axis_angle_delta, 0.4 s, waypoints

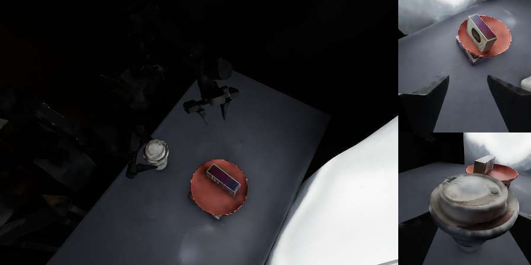R 351 -57 83, 82 46 -35, 49 -87 0, 86. L 474 142 167, 55 -37 -75, -56 -83 0, 58. Camera 683 -281 944, -26 39 -88, 83 55 0

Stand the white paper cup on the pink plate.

right gripper: 8.6
left position: -0.4 0.6 -0.1; rotation: -0.07 -0.12 0.99 0.6; gripper: 5.8
